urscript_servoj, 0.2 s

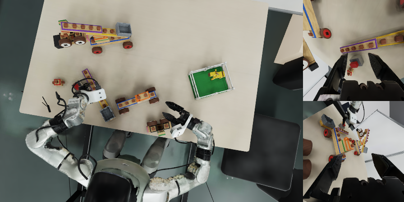R joints -37 -58 19 19 25 -51 58, 305 -107 184, 27 94 -21, 55 2 83, 71. L joints -84 87 -79 -23 -34 61 -31, 307 248 93, 45 10 -89, -82 -35 -46, 51. Camera 268 -50 935, 7 1 -100, 25 -97 0
servoj([-0.6402, -1.0122, 0.3330, 0.3398, 0.4306, -0.8932, 1.0205]) # right
rq_move(34) # right
servoj([-1.4726, 1.5136, -1.3838, -0.4057, -0.5917, 1.0602, -0.5325]) # left
rq_move(96) # left

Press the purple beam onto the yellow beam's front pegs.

rq_move(30) # right
servoj([-1.3887, 1.4927, -1.2091, -0.3741, -0.8372, 1.1787, -0.2899]) # left
